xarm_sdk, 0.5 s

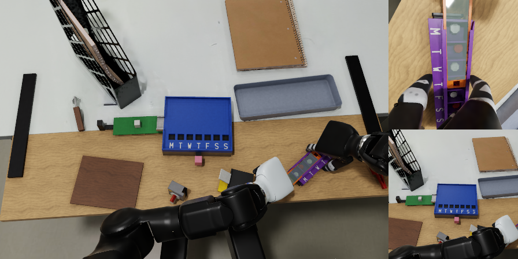R 450 -261 14, 13 10 -99, 74 65 16, 50, tips 10 34 210, 15 98 204, -3 54 137, -25 64 135, -47 75 135. L 348 -139 26, -7 -21 -97, 65 -75 11, 11, tips 9 60 193, 17 126 183, 25 88 133, 47 95 126, 69 106 120. Camera 119 51 891, 42 0 -91, -1 -100 0
right.set_servo_cartesian([450.4, -261.2, 13.9, 170.6, 0.4, 131.3])
right.set_gripper_position(441)
right.move_thumb(10.1, 34.5, 210.4)
right.move_index(15.2, 98.4, 203.6)
right.move_middle(-2.6, 54.5, 137.4)
right.move_ring(-25.4, 63.6, 135.4)
right.move_little(-47.4, 74.8, 135.2)
left.set_servo_cartesian([348.5, -139.0, 25.7, 173.3, 11.0, 39.4])
left.set_gripper_position(102)
left.move_thumb(8.9, 60.3, 193.5)
left.move_index(16.8, 125.5, 183.4)
left.move_middle(25.2, 88.3, 133.3)
left.move_ring(47.0, 95.1, 125.8)
left.move_little(68.8, 106.4, 120.1)

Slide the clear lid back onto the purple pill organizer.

right.set_servo_cartesian([448.2, -258.7, 13.0, 170.6, -0.4, 131.9])
right.set_gripper_position(311)
right.move_thumb(10.2, 34.2, 210.4)
right.move_index(15.3, 99.0, 203.6)
left.set_servo_cartesian([385.1, -180.6, 29.0, 172.9, 10.8, 39.3])
left.set_gripper_position(0)
left.move_thumb(8.8, 59.8, 193.3)
left.move_index(16.8, 125.9, 183.5)
left.move_ring(47.0, 95.1, 125.7)
